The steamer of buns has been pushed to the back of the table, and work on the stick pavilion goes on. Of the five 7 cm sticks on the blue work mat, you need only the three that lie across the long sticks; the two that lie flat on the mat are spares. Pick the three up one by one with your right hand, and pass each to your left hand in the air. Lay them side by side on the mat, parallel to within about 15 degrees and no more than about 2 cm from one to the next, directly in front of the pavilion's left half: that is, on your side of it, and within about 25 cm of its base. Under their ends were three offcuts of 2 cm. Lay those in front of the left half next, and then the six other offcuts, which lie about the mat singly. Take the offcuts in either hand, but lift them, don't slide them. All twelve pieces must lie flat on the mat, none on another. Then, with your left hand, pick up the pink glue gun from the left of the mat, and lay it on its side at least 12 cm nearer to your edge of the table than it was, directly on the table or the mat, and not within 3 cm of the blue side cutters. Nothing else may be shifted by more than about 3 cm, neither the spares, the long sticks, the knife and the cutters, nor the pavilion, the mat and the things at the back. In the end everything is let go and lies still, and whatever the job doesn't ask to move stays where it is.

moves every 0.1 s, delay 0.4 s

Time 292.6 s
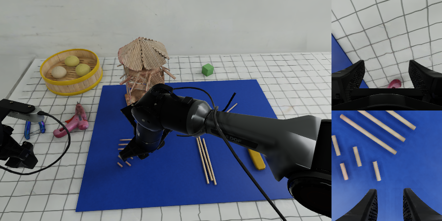C549 R487624323486598517582502557022 L413610310506599511405502530070

R545499516494524500500
R545499514494524501500
R544499513493524501500
R543499513493524502500
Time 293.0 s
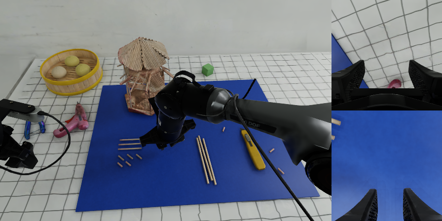C549 R500624329492599515594502535022 L413610310506599511405502530070

R543499513494524502500
R543499512494524502500
R542499512494524503500
R540499512494523503500
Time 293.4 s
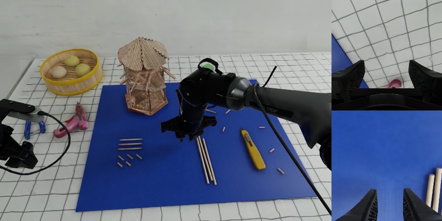C549 R516625336496599511600503508022 L413610310506599511405502530070

R529498507495517502500
R525497505495515502500
R523498504495514502500
R522498504496514502500
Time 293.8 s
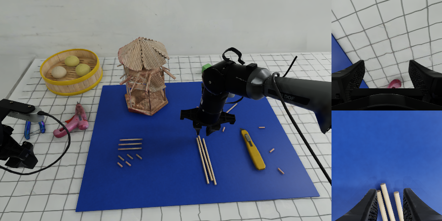C549 R528626341496600508599505486022 L413610310506599511405502530070

R520498504496512502500
R517498502497510502500
R514498501497509502500
R512499500497508502500
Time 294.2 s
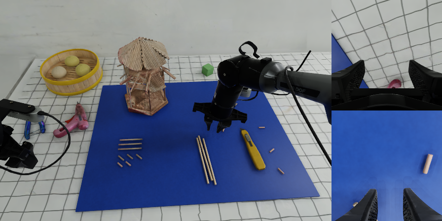C549 R536626344495600505595506471022 L413610310506599511405502530070

R511499500497507501500
R510499500497507501500
R510499499497507501500
R509499499497507501500
